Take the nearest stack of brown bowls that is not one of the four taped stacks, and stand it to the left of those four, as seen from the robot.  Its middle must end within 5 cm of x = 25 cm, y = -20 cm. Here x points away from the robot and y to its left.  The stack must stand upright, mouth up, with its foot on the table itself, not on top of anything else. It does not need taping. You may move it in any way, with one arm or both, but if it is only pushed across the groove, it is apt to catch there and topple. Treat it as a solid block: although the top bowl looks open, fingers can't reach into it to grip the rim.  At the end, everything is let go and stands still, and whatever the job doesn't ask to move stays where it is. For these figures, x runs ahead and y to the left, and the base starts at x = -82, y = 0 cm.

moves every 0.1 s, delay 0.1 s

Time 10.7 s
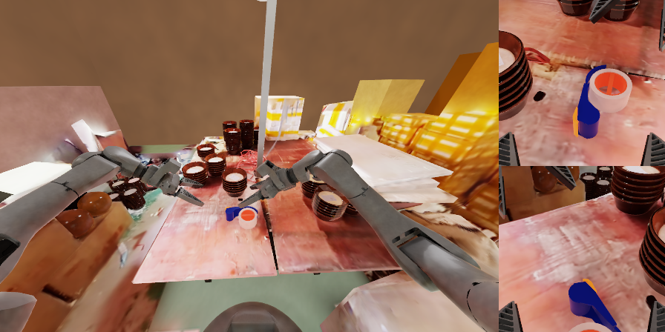C530 R495615372431567528538500593119e590591288 L445616374571567523530500405119e382554269 E500530

B522506498
B522506498
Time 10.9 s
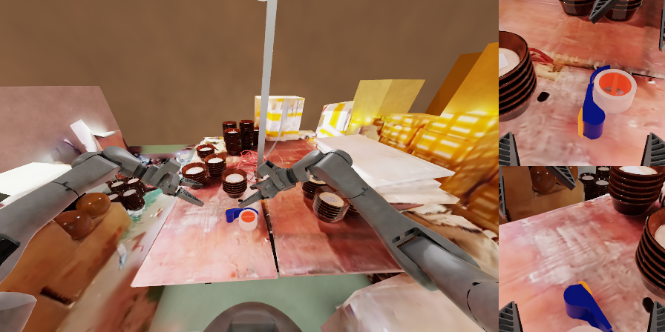C530 R495615372431567528538500593119e590591288 L445616374571567523530500405119e382554269 E500530

B522506497
B522506497
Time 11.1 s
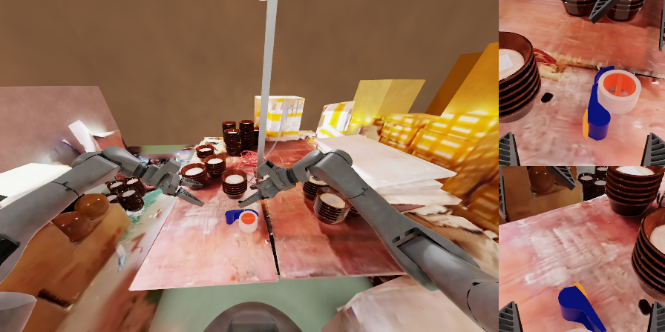C530 R495615372431567528538500593119e590591288 L445616374571567523530500405119e382554269 E500530

B522506497
B522506498
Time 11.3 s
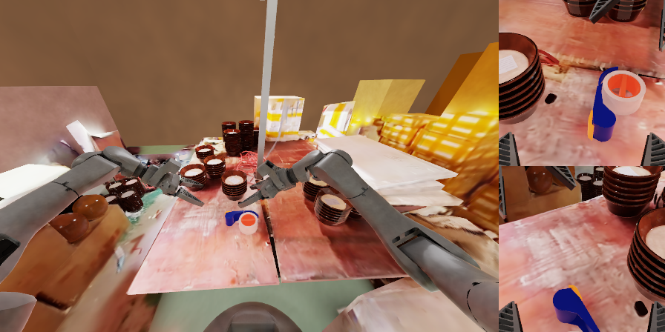C530 R495615372431567528538500593119e590591288 L445616374571567523530500405119e382554269 E500530

B521506498
B521506497
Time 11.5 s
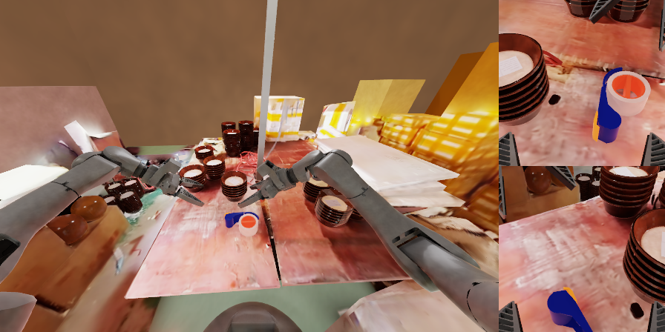C530 R495615372431567528538500593119e590591288 L445616374571567523530500405119e382554269 E500530

B521506497
B522506497
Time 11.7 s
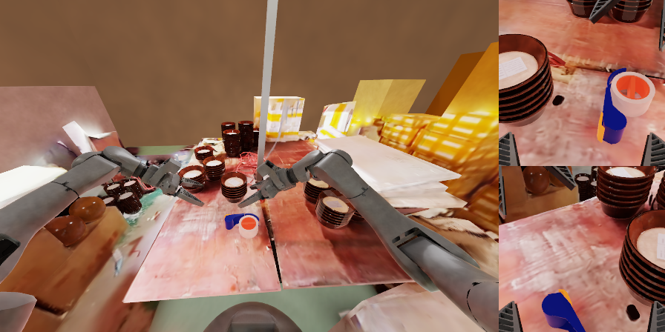C530 R495615372431567528538500593119e590591288 L445616374571567523530500405119e382554269 E500530

B522506498
B522507498
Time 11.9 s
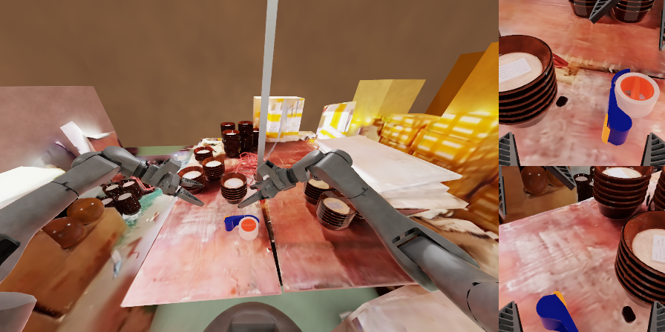C530 R495615372431567528538500593119e590591288 L445616374571567523530500405119e382554269 E500530

B522507498
B522507497
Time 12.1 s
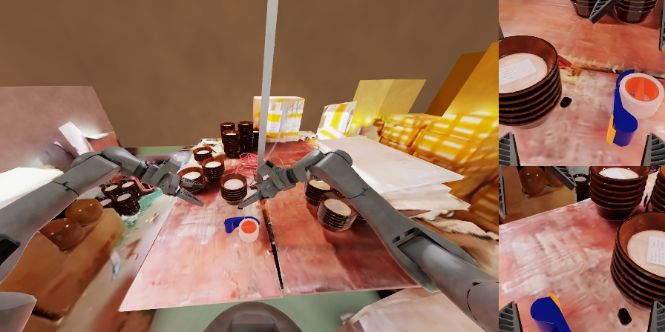C530 R495615372431567528538500593119e590591288 L445616374571567523530500405119e382554269 E500530

B522506497
B522506497
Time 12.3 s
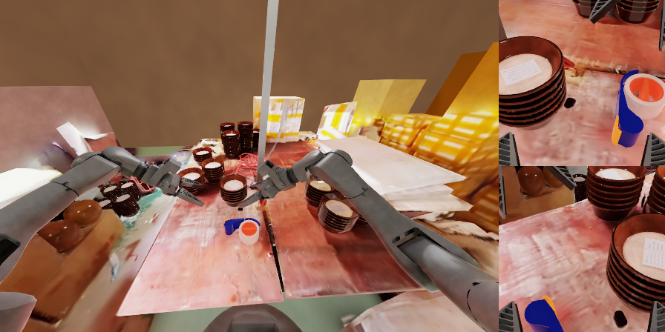C530 R495615372431567528538500593119e590591288 L445616374571567523530500405119e382554269 E500530

B521506498
B521506498
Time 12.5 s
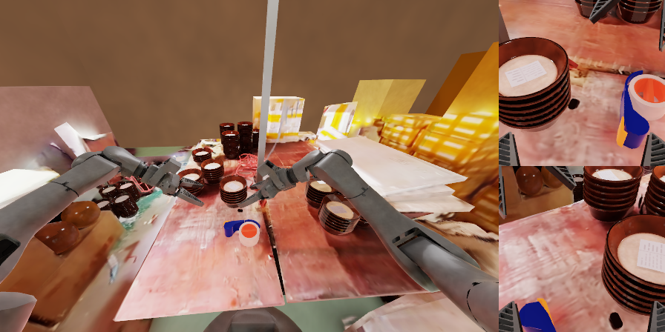C530 R495615372431567528538500593119e590591288 L445616374571567523530500405119e382554269 E500530

B521506498
B521506497
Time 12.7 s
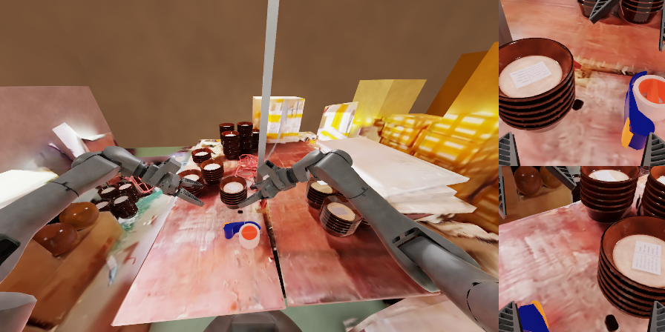C530 R495615372431567528538500593119e590591288 L445616374571567523530500405119e382554269 E500530

B522506497
B522506497
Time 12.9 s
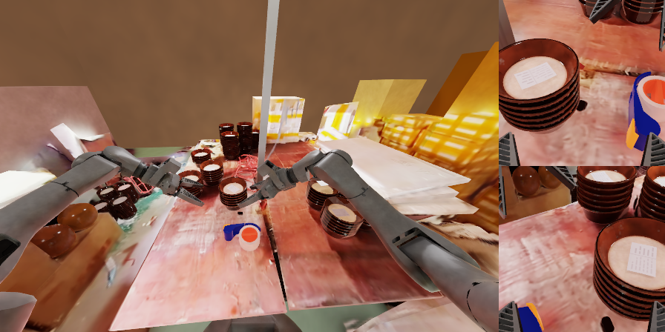C530 R495615372431567528538500593119e590591288 L445616374571567523530500405119e382554269 E500530

B522506498
B522506498
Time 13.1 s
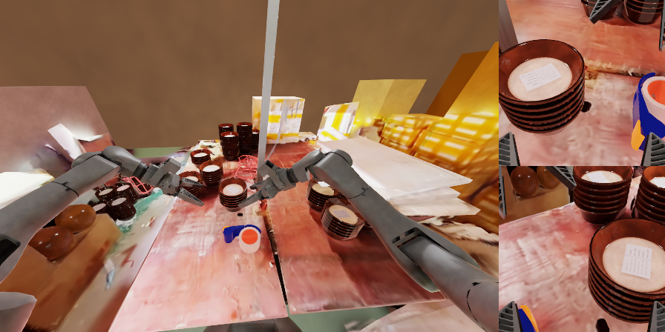C530 R495615372431567528538500593119e590591288 L445616374571567523530500405119e382554269 E500530

B522507498
B522507497
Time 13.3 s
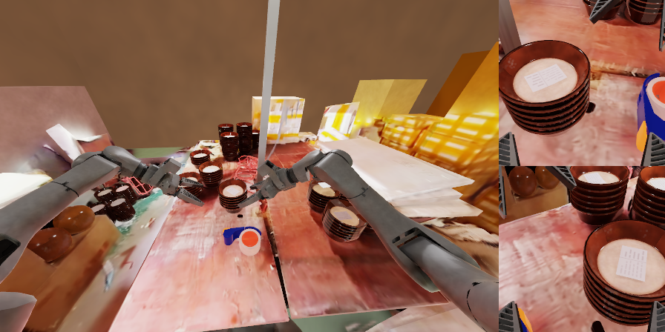C530 R495615372431567528538500593119e590591288 L445616374571567523530500405119e382554269 E500530

B522507497
B522506497
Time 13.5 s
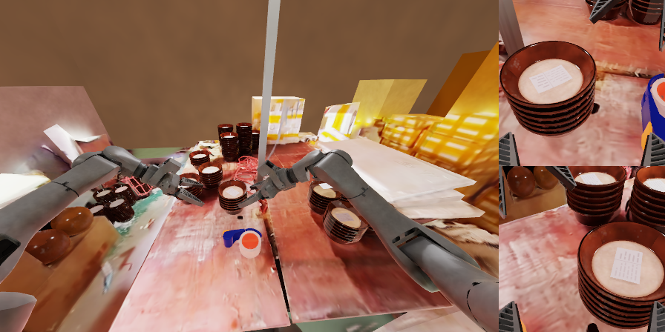C530 R495615372431567528538500593119e590591288 L445616374571567523530500405119e382554269 E500530

B521506498
B521506498
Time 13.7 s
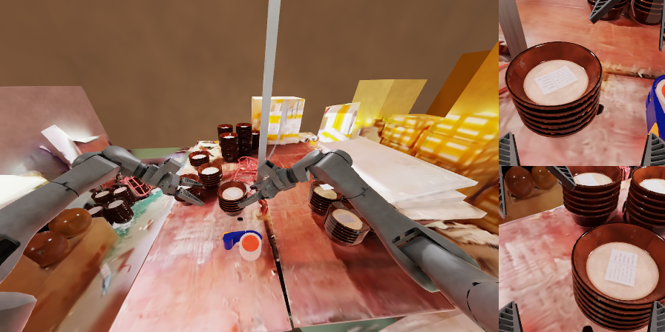C530 R495615372431567528538500593119e590591288 L445616374571567523530500405119e382554269 E500530

B521506498
B521506497
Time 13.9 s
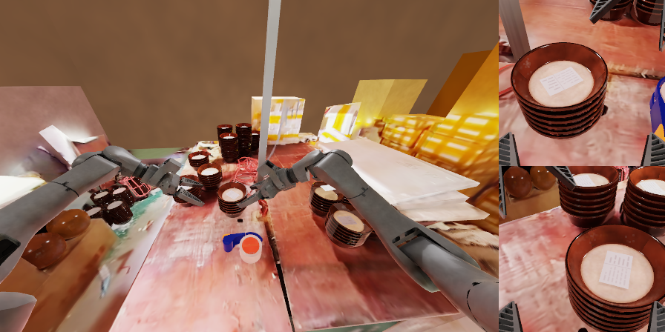C530 R495615372431567528538500593119e590591288 L445616374571567523530500405119e382554269 E500530

B522506497
B522506497
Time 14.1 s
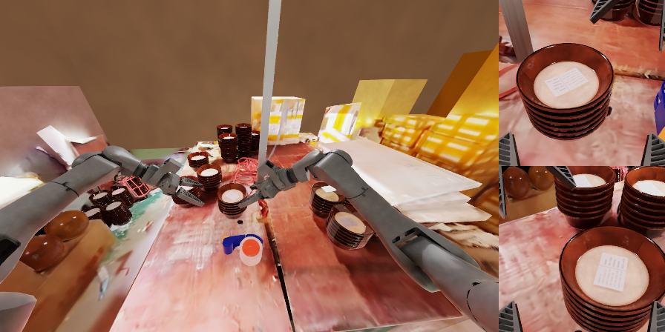C530 R495615372431567528538500593119e590591288 L445616374571567523530500405119e382554269 E500530

B522506498
B522506498
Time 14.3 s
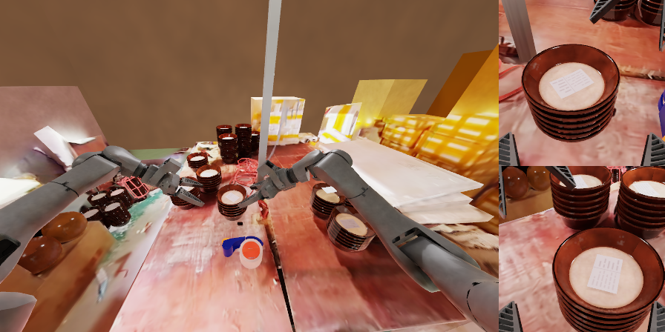C530 R495615372431567528538500593119e590591288 L445616374571567523530500405119e382554269 E500530

B522507497
B517506498
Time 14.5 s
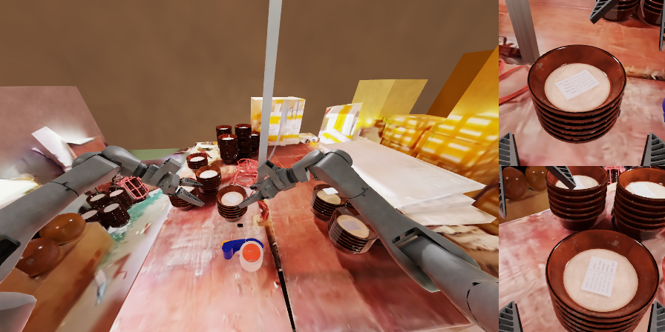C530 R495615372431567528538500593119e590591288 L445616374571567523530500405119e382554269 E500530

B512505499
B507504500
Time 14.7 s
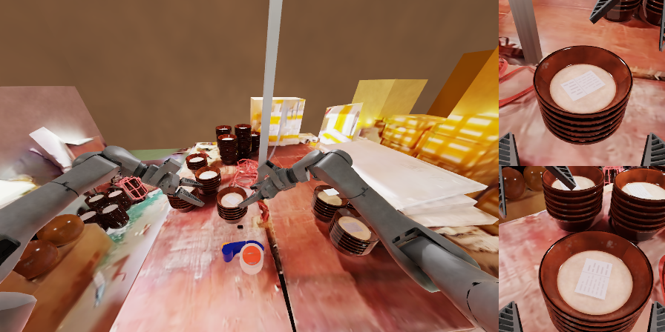C530 R495615372431567528538500593119e590591288 L445616374571567523530500405119e382554269 E500530

hold
hold
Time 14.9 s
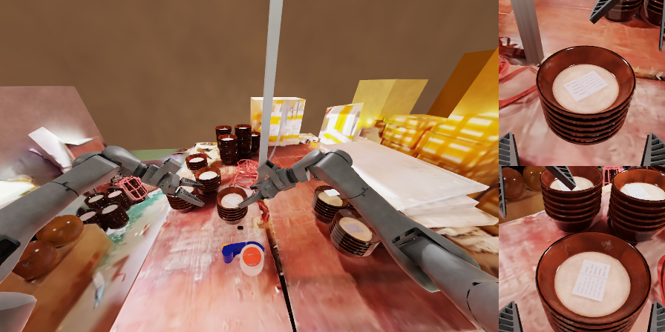C530 R495615372431567528538500593119e590591288 L445616374571567523530500405119e382554269 E500530

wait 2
R504503500500501500500 L505503501500501500500
R509506500 L510506502
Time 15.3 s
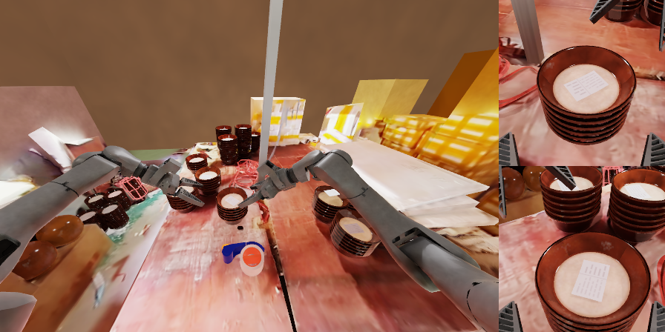C530 R495616372431567528538500593119e590591287 L446616374571567522530500404119e382554270 E500530

R512508501500502500500 L512507504500502501500
R510506501 L510506504e500489508
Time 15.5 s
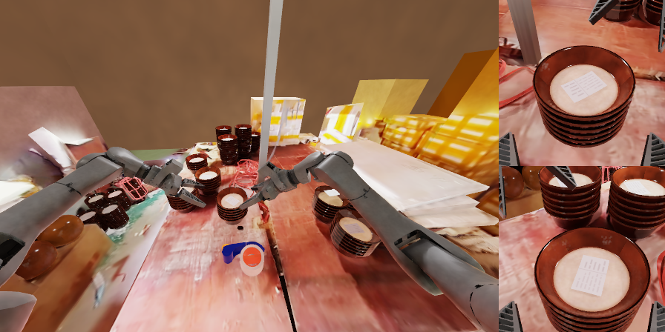C530 R497618372432567528539500592119e591592286 L448618374571567521528500404119e383555271 E500530

R506508501 L508507503e499486507
R503511503 L500506506
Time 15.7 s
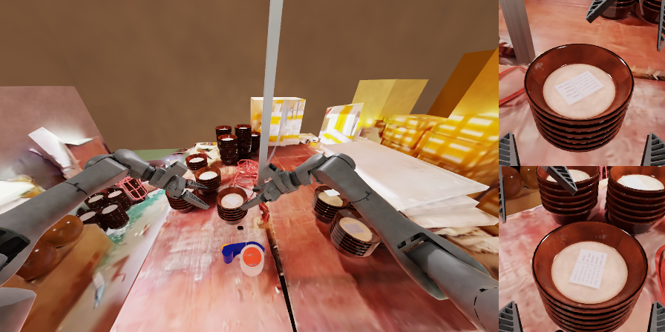C530 R498619371432567528539500592119e592592285 L450621375571567520528500404119e383553272 E500530

R503514503500501499500 L502509504
R503515503 L505513503
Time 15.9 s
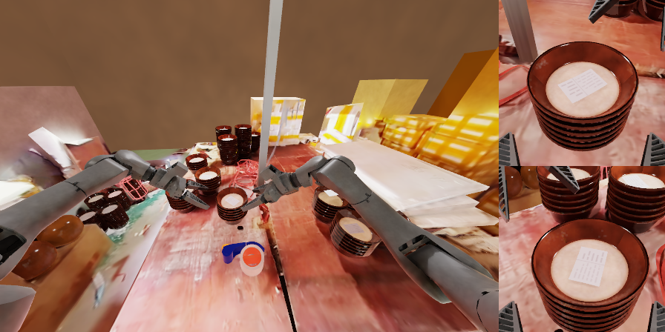C530 R498621372432567529539500592119e592593284 L451622375571567521528500404119e383553273 E500530

R502516502e506501494 L505515502500501501500e502496507
R502516502500501500500e506501494 L505516501e502494508
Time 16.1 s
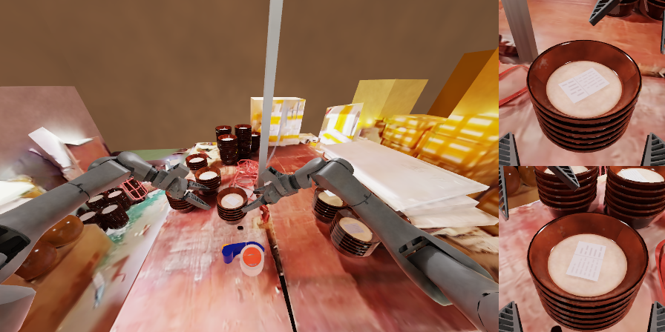C530 R498624372432568529539500592119e592593283 L453627374571568519527499404119e383553274 E500530

R503511502 L500502506
R501511501 L501504505
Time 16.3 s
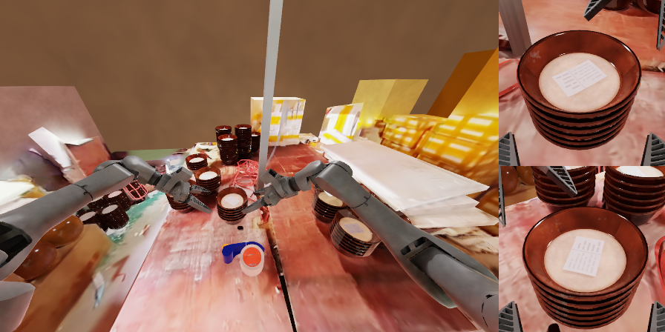C530 R499626373433568529540500592119e593593282 L453628375571568520527500404119e384552275 E500530

R500514501500501499500 L503510502
R500517501 L504514502499500501500
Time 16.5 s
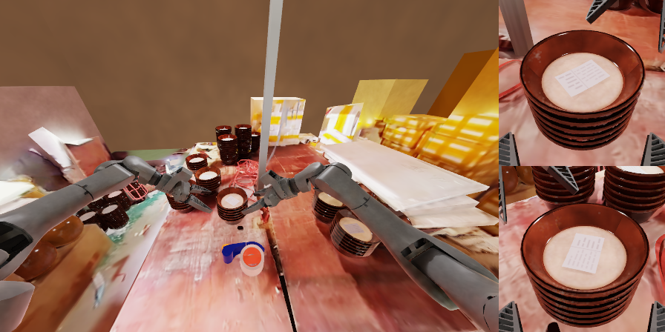C530 R499628373433568529540500592119e593594281 L453629376571568520527501404119e384553275 E500530

R500516501 L504516501e502498507
R500516501 L505514502e502497507
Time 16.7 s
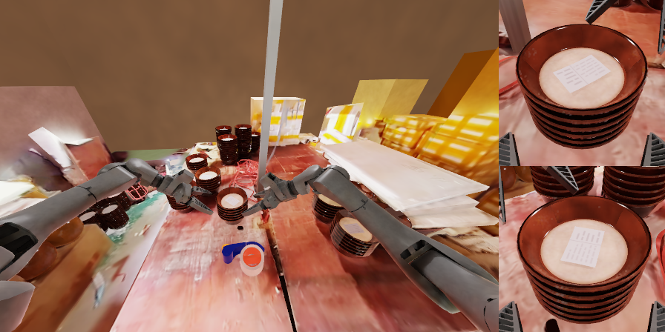C530 R499631373433568530540500591119e593595280 L455634375570569518527499404119e384553276 E500530

R500516502500500499500 L502509506
R499514502e501499500 L502508504501500501500
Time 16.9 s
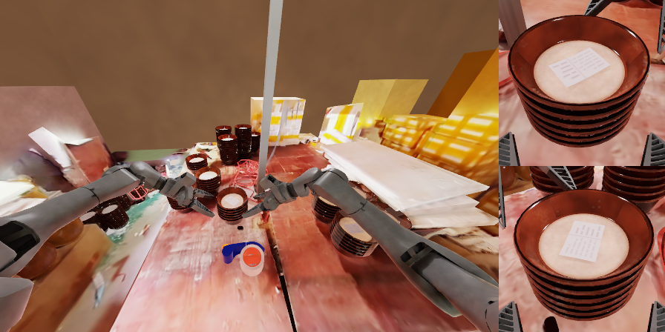C530 R499634373433569529540500592119e593595280 L455635376570569519527500404119e385553277 E500530

R499513502500500499500 L504511502
R500511503 L504512502
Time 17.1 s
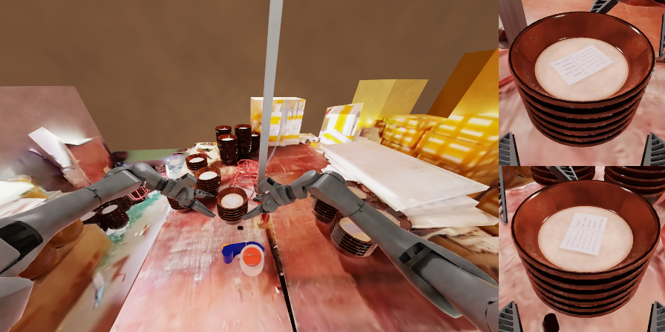C530 R498637373434569529540500592119e593595279 L455637376570569519527500404119e385554278 E500530

R500511503500501499500 L504512502
R500511504 L503511502500500501500e502498506
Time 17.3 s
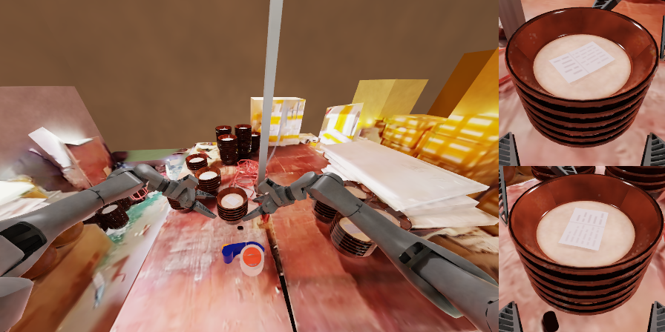C530 R498639373434569529540500591119e593595279 L456639377570569519527500404119e386555279 E500530

R499510502 L503511501e502496506
R499509502 L501503505
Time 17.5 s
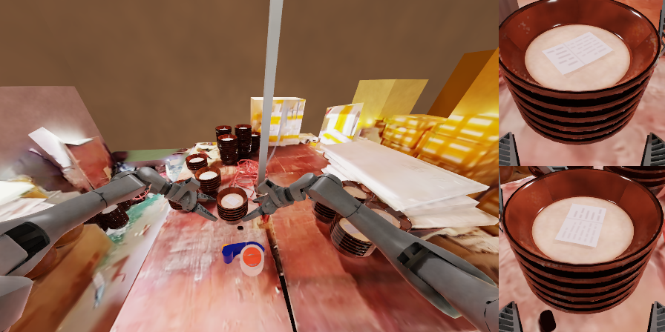C530 R498641373434570529541500591119e592596279 L457643376569570518526500404119e386555280 E500530

R499509501500500499500 L501503505
R500509501 L502505502500500501500
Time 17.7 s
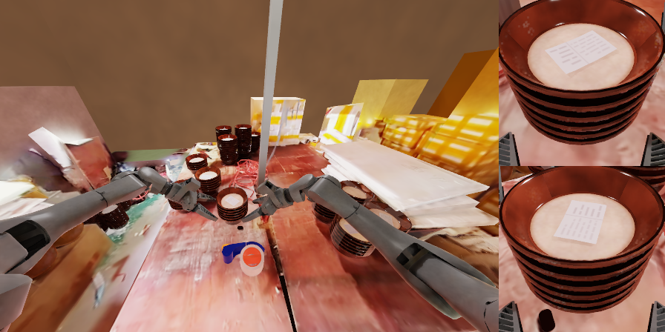C530 R498642373435570529541500591119e592596279 L457643377569570519527500404119e387554280 E500530

R500507502 L503505502
R500504503 L501504502
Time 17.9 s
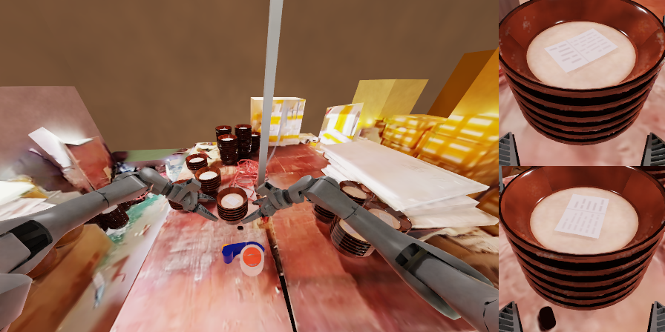C530 R498644373435570529541500591119e592596279 L458644377569570519526500404119e387555280 E500530

R499504502 L501504501
R499505502 L501505502
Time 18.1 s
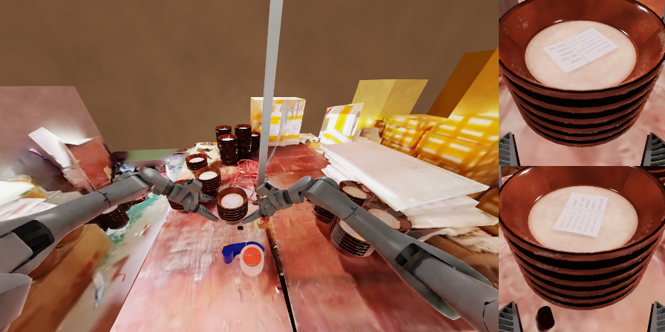C530 R497644374435570529541500591119e591596279 L458645377569570519527500404119e387555281 E500530

R499505502 L501505501
R499505502 L501505501e501496504
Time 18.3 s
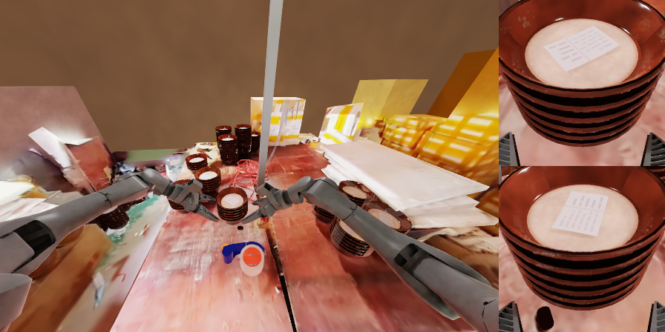C530 R497645374435570529541500591119e591596279 L459646377569570519527500404119e387555281 E500530

R499505502 L501504501e501495505
R499504501 L500498505
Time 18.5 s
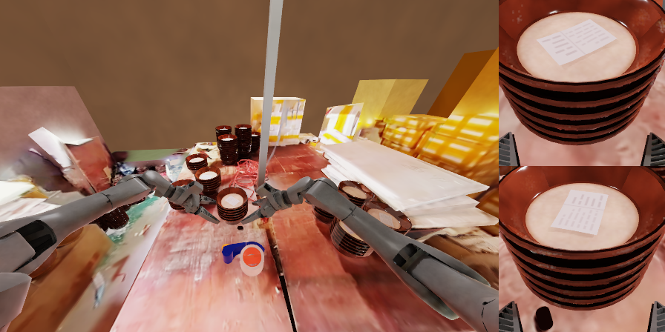C530 R497646374435570529541500591119e591597279 L459648376568571518526500403119e388555282 E500530

R499504501 L500499504
R499504501 L501502502
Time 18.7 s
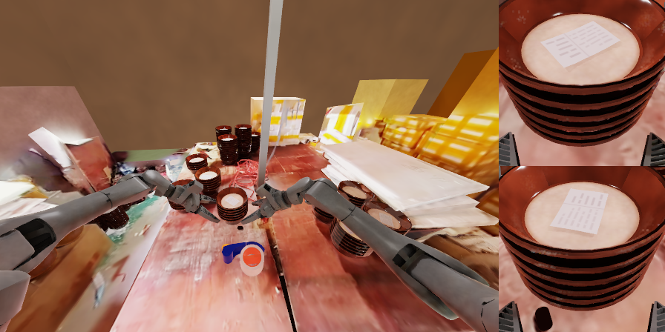C530 R497646374435570529541500591119e591597279 L459647377568571519526500404119e388555282 E500530

R499504501 L501502502
R500504501 L502502501
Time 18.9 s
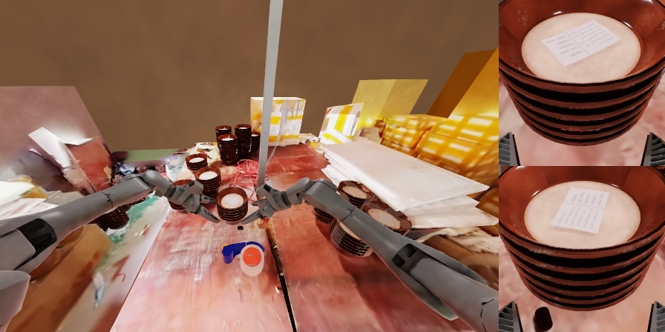C530 R496646374435570529541500591119e590597279 L459648377568571519527500404119e388555282 E500530

R500504501 L501502501
R500504501 L501503501
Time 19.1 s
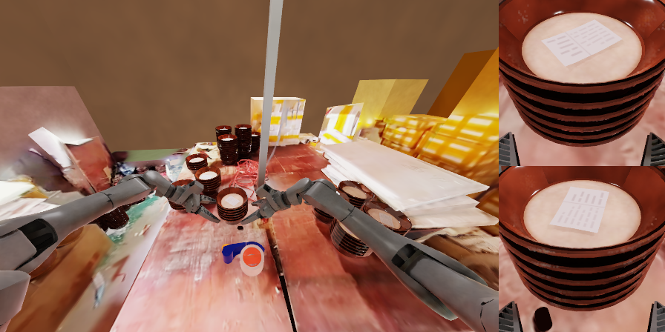C530 R496647374435570529541500591119e590597279 L459648377568570519527500404119e388555282 E500530

R499504501 L501503501
R499504501 L501503501
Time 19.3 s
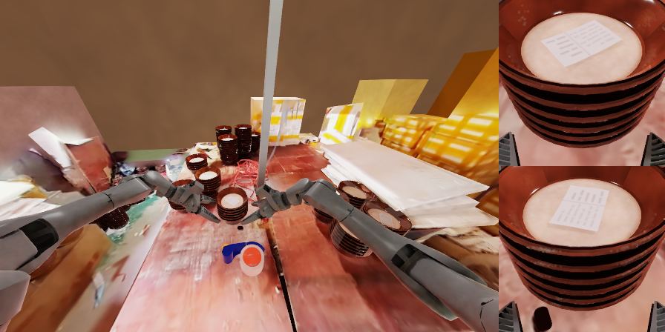C530 R496647374435570529541500591119e590597278 L460648377569570519527500404119e388555283 E500530

R499504501 L501503501
R500504502 L501504501
